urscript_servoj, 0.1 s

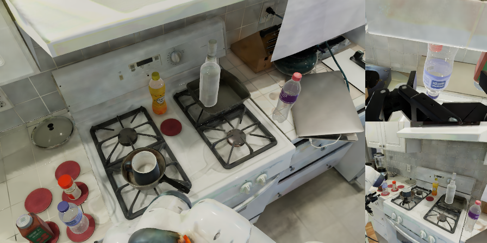R joints 47 68 39 -119 -141 46 147, 270 528 38, 94 20 28, -17 98 -11, 83. Camera -4 260 959, 60 -11 -79, -18 -98 0
servoj([0.8225, 1.1928, 0.6846, -2.0797, -2.4657, 0.7969, 2.5707])
rq_move(9)

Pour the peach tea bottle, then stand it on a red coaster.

servoj([0.7722, 1.1065, 0.7503, -2.1946, -2.3602, 0.8022, 2.3859])
rq_move(10)
